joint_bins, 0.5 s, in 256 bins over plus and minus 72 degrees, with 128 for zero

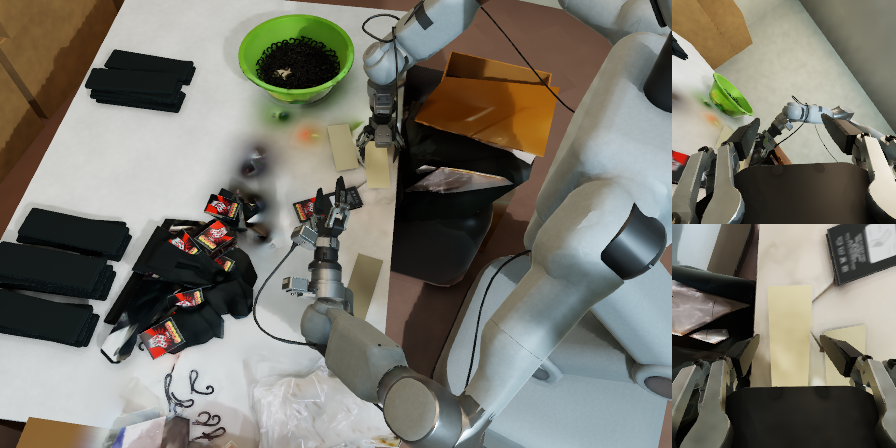R joints 26 63 -106 70 32 3 -46, 475 -147 30, -10 17 -98, 86 51 0, 83. L joints 36 -33 37 -79 -111 3 65, 468 134 271, 42 -87 25, -55 -3 84, 82. Camera 151 695 1192, 24 -45 -86, -87 -49 1

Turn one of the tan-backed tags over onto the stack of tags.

125 130 128 125 127 130 129 208 128 128 128 128 128 128 128 208
